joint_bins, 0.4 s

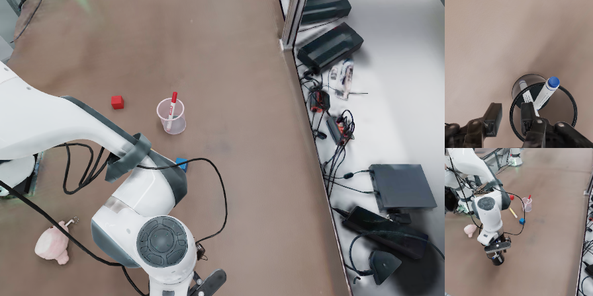R joints -11 33 -22 -102 10 132 15, 550 -351 91, -5 -5 -100, -77 -63 7, 24. Camera 648 -402 863, 3 45 -89, 100 -7 0

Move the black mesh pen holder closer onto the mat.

126 127 130 127 127 129 128 0
